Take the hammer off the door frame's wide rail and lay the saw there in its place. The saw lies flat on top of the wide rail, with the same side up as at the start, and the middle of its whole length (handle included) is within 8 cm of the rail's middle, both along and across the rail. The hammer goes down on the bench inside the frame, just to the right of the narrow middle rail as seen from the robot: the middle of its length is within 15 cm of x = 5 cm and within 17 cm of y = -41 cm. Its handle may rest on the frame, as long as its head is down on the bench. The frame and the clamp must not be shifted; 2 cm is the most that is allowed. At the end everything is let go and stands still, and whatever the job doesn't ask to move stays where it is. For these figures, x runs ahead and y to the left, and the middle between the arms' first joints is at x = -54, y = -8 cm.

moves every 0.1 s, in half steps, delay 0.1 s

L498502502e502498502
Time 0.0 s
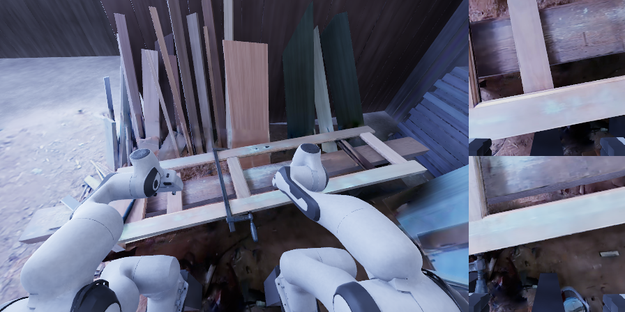C548 R569690369499600502600501504078e574607252 L415691361501600501600499507078e422606245

L491506509502502496500e505496512
L481514519504506494500e508490527
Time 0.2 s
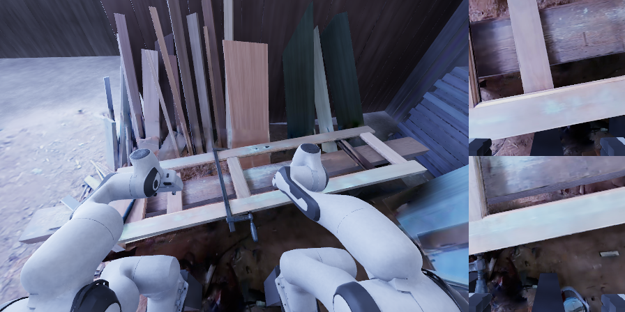C548 R569690369499600502600501504078e574607252 L414691361501600501600499507078e422606246

L468522530505508490500e511484543
L458528535507508488500e511480555
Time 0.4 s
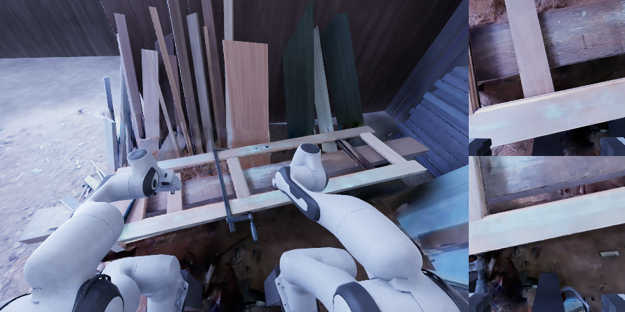C548 R569690369499600502600501504078e574607252 L411693364504600503600496504078e423605249

L443530541511508487500e510480563
L429536540513508489500e508482567
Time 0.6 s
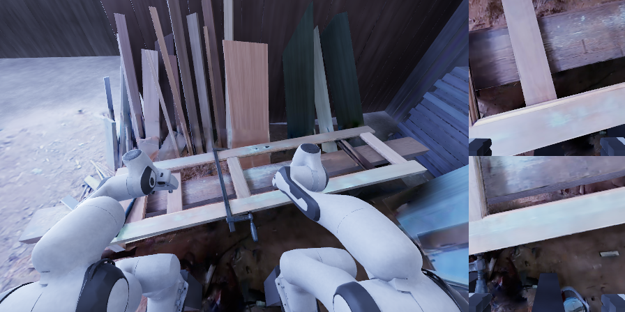C548 R569690369499600502600501504078e574607252 L405696368509599506600491501078e424603255

L418542537515508491500e501484574
L408546532516506495500e493486580
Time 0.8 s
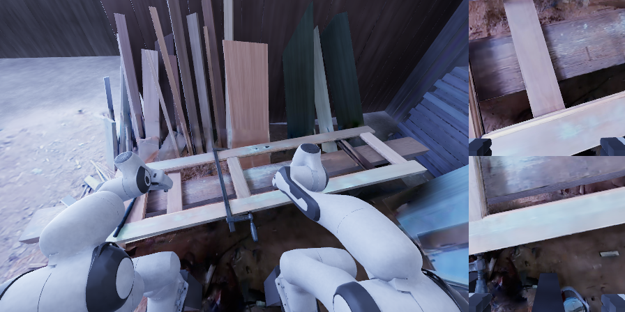C548 R569690369499600502600501504078e574607252 L397700372512599511599488497078e424601262

L398548524516506497500e485490577
L391550513516504501500e477494575
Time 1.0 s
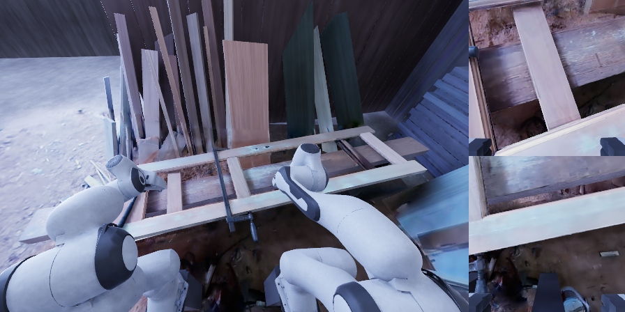C548 R569690369499600502600501504078e574607252 L386705374513598517599487495078e423600270

L385552505516502505500e471496574
L386554491514500507500e466500566
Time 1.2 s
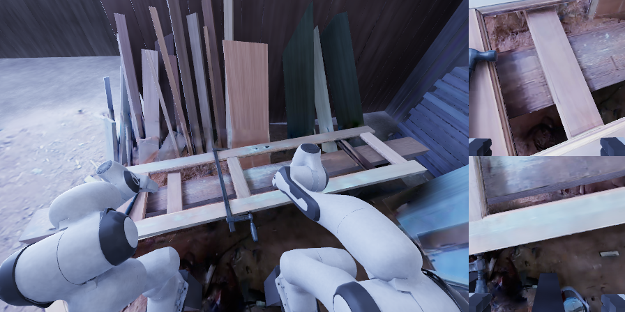C548 R569690369499600502600501504078e574607252 L374710374512597522599489494078e420600277

L393554479511500509500e462504558
L401548474509500511500e463506550
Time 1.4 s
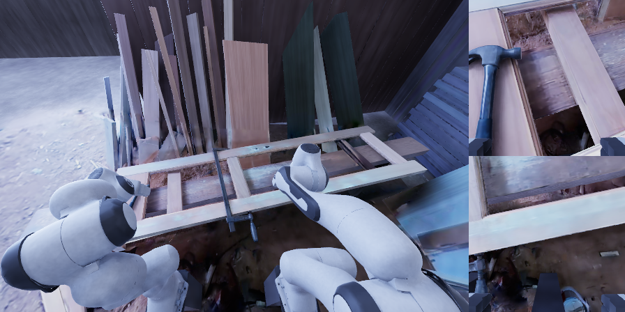C548 R569690369499600502600501504078e574607252 L362716372509596526600493493078e416600283

L416544471505500510500e463506542
L434536472503500508500e468508532
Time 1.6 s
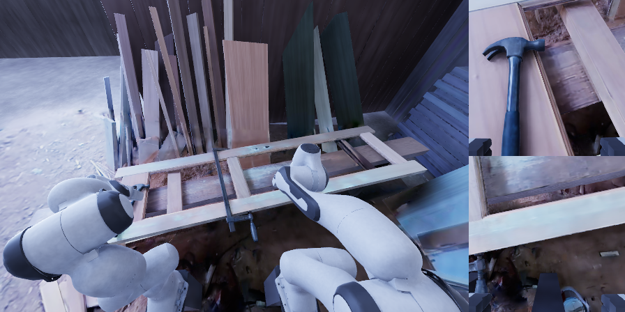C548 R569690369499600502600501504078e574607252 L353721368505596528600497494078e412601287

L451524479504498506500e477506523
L473514488e487504513
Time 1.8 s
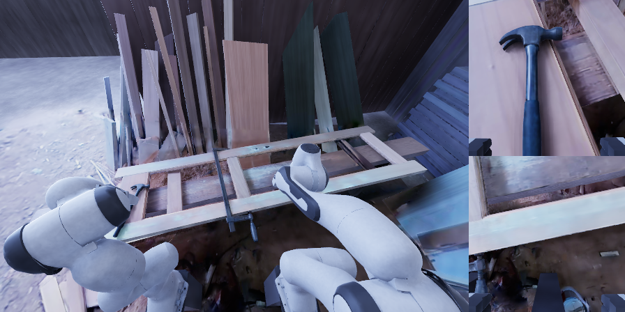C548 R569690369499600502600501504078e574607252 L347723366502596529600499494078e410601290

L490506495e496502506
hold
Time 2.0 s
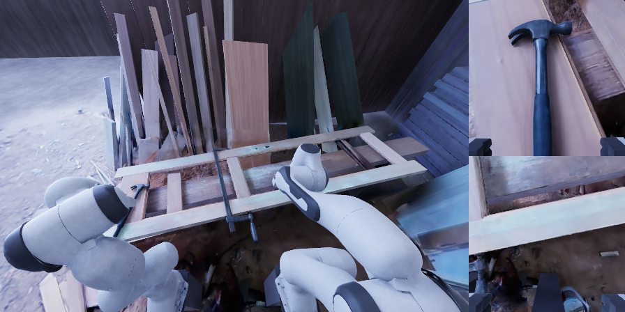C548 R569690369499600502600501504078e574607252 L346724365502596529600500495078e409601290

hold
hold
